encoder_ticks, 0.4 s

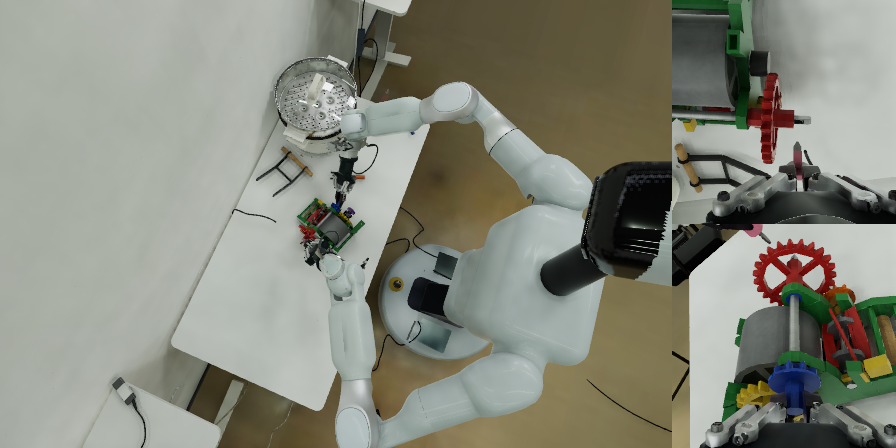R joints 13 54 -86 49 79 -13 -67, 518 -131 87, -12 79 -60, 78 -30 -55, 16. L joints -5 -46 59 -104 75 -24 45, 570 51 167, 59 -28 -76, 36 93 -6, 7. Camera 390 213 1336, 9 -21 -97, -93 -37 0
2195,2659,1070,2602,2942,1897,1281,16,1987,1519,2723,863,2900,1777,2555,7

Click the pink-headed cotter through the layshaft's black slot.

2195,2659,1070,2602,2942,1897,1281,0,2002,1499,2738,879,2928,1796,2568,0
